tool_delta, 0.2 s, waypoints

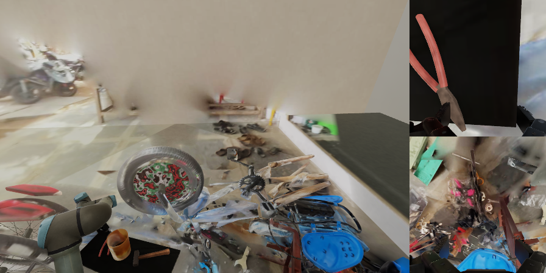R 426 769 298, 24 89 38, -83 -1 55, 88. L -680 1185 883, 28 95 -10, -88 30 36, 86. Camera 1201, 0 46 89, 100 0 0

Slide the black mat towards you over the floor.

L491485504501501503501
